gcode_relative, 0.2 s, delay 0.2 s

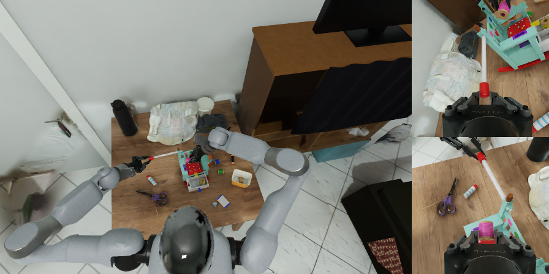R 478 49 233, 4 50 -87, 100 -10 -1, 29. L 484 269 221, 66 -43 -61, -74 -23 -63, 20. Camera -81 -37 1403, 52 0 -86, 3 -100 2

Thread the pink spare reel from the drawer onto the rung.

T1 G91 G1 X10.3 Y2.9 Z15.8 A0.0 B0.0 C8.1 S0.0
T2 G91 G1 X0.0 Y0.0 Z0.0 A0.0 B0.0 C0.0 S0.0
